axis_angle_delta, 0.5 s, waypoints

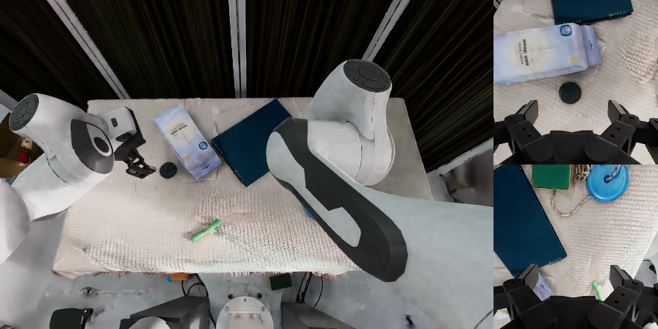R 456 -89 244, -1 17 -98, -96 -27 -3, 85. L 481 295 174, 19 -27 -94, -87 -48 -3, 85. Camera 195 5 869, 37 2 -93, 6 -100 0

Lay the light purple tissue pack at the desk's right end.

right position: 10.9 12.3 -7.0; rotation: 0.55 0.12 0.83 14.3
left position: 7.5 2.3 -7.0; rotation: -0.48 -0.13 0.87 11.7
